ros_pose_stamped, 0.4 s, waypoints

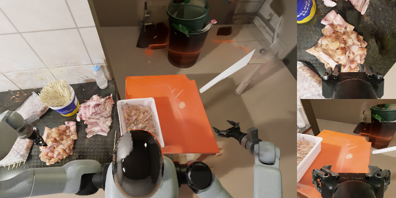R 298 -459 237, 74 33 -59, 38 -92 -3, 102. L 234 591 175, 0 -1 -100, -73 -69 1, 49. Camera -91 -23 1201, 51 -1 -86, -3 -100 0
right_pose: {position: {x: 0.2980, y: -0.4587, z: 0.2371}, orientation: {x: -0.877, y: -0.168, z: -0.439, w: 0.102}}
right_gripper: {position: 0.1018}
left_pose: {position: {x: 0.2336, y: 0.5908, z: 0.1746}, orientation: {x: 0.918, y: -0.396, z: 0.001, w: 0.005}}
left_gripper: {position: 0.0485}

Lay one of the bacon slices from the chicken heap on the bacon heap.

left_pose: {position: {x: 0.2136, y: 0.6117, z: 0.1746}, orientation: {x: 0.928, y: -0.372, z: -0.001, w: 0.001}}
left_gripper: {position: 0.0488}
